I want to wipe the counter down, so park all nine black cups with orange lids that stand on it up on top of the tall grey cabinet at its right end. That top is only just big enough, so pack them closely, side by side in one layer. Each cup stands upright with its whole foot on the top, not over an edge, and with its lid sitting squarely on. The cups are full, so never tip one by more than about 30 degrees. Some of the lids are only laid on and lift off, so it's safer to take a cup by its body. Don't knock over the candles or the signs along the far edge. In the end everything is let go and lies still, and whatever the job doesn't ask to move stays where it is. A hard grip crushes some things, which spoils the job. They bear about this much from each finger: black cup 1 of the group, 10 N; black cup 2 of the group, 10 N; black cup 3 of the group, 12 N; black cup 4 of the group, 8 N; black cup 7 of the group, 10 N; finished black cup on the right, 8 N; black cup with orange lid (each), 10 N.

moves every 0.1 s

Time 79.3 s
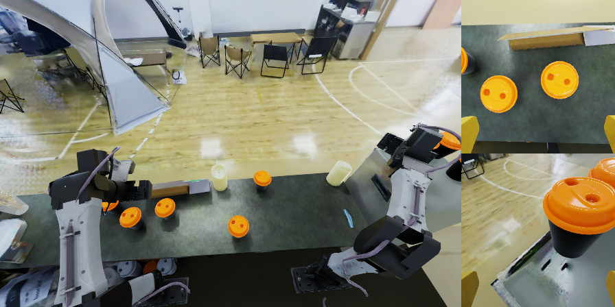C550 R657630370563537568574500432093 L411643326496589545600500510094

R424541555500472500500
R407545553501468500500
R391550547500464499500
R379554536500462499500
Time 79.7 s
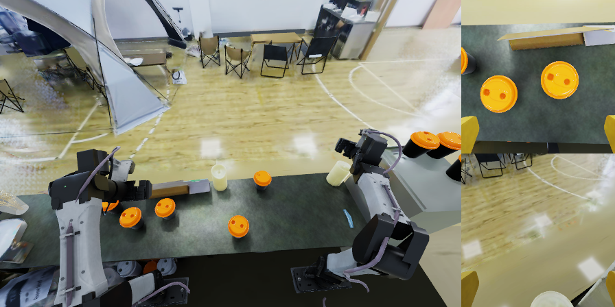C550 R624647386536537586592501461093 L411643326496589545600500510094

R372557521500461499500
R371556505500460499500
R374554488500460499500
R381550473500462499500
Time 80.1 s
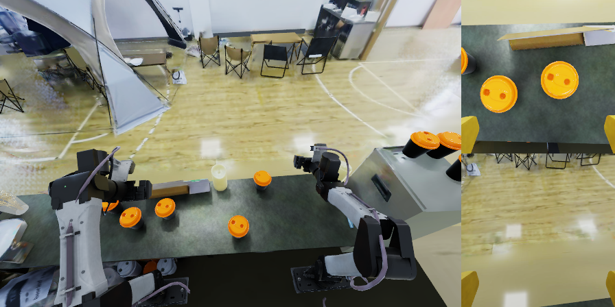C550 R581668385497537593600501503093 L411643326496589545600500510094

R392545461500463499500
R406539455501466499500
R423532453502470500500
R438526456501474500500
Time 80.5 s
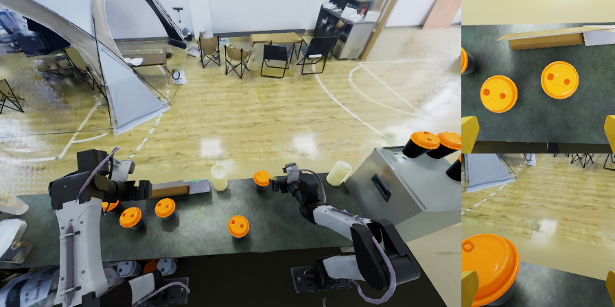C550 R551683368465537586593502537093 L411643326496589545600500510094

R455519463501480500500
R471508476502486500500
R484501488502491500500
R492496496502495500500
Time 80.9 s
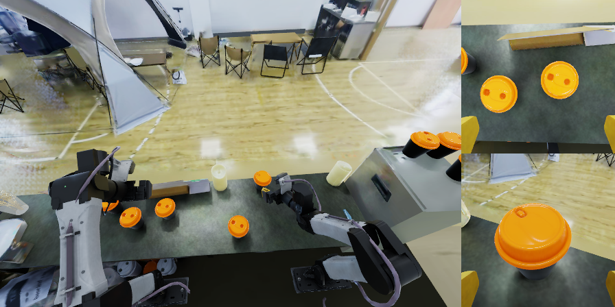C550 R543687360455538581588502548093 L411643326496589545600500510094

R494495499503496500500
R495495499503496500500
R496496500502496500500
R496497499502496499500
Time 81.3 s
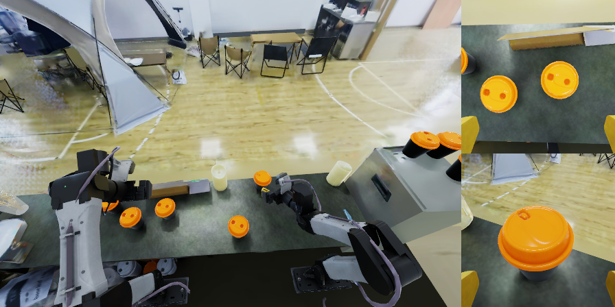C550 R542687360454537580587502549093 L411643326496589545600500510094

R497497500502497500500
R498497501
hold
hold
